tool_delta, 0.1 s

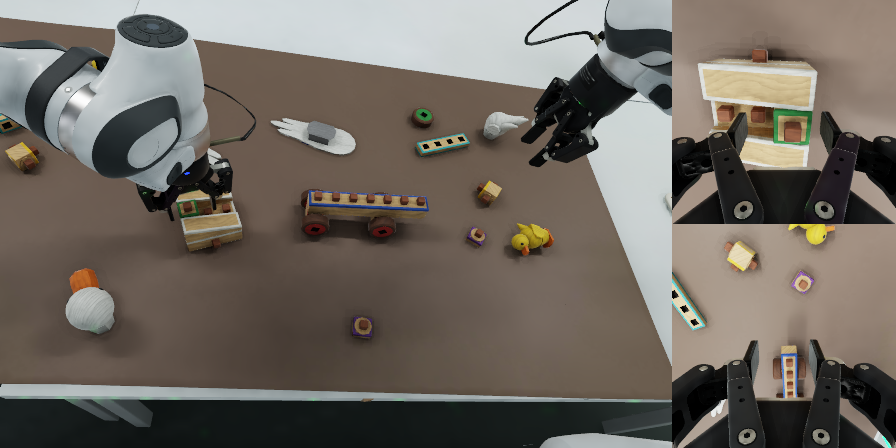R 406 483 480, -18 98 -1, 2 -1 -100, 47. L -139 655 416, 1 100 0, -92 1 -40, 68. Camera 714, 14 84 53, 99 -16 0

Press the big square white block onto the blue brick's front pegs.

R500500500 L498497499500500501499
